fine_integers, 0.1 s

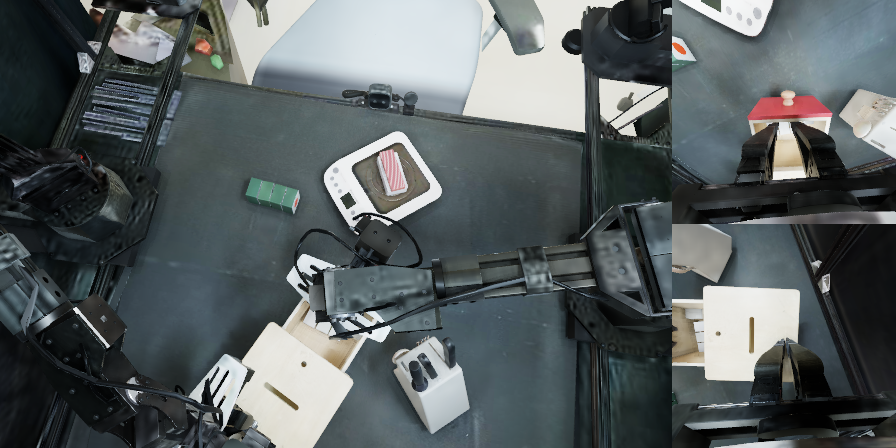R 292 -105 121, 17 46 -87, 93 -36 0, 0. L 105 -12 89, -8 2 -100, 40 92 -2, 15. Camera 178 -6 745, -29 -4 -96, -16 99 0
29222,-10522,12070,-23019,-15730,-5979,0,10494,-1237,8919,-6298,-29897,-18,1495

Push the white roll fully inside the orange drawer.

29051,-10919,11268,-23172,-15864,-5549,0,10128,-1336,9795,-6365,-29922,219,1560
